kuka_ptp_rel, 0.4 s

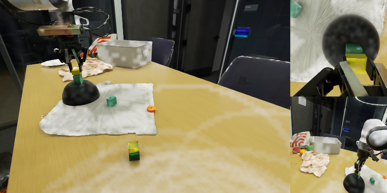R joints 7 10 25 -118 -8 128 -7, 497 289 141, 0 -1 -100, -68 73 -1, 35. Camera 161 -338 334, 71 53 -46, 59 -80 -1

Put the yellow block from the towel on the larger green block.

PTP_REL {A1 0.00, A2 0.12, A3 -0.03, A4 -0.01, A5 -0.04, A6 0.11, A7 -0.02}
GRIP(6.0)
